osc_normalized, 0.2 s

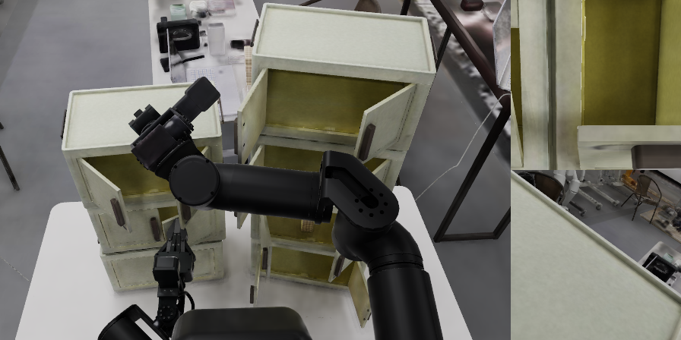R 595 184 572, 81 32 -50, -21 -63 -75, 0. L 511 138 337, 99 0 14, 0 -100 -1, 0. Camera -121 -9 1188, 69 -2 -72, -1 -100 2

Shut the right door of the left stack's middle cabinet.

[0.000, 0.000, 0.000, 0.000, 0.000, 0.000, 1.00, 0.133, 0.034, -0.040, 0.000, 0.001, 0.000, 1.00]
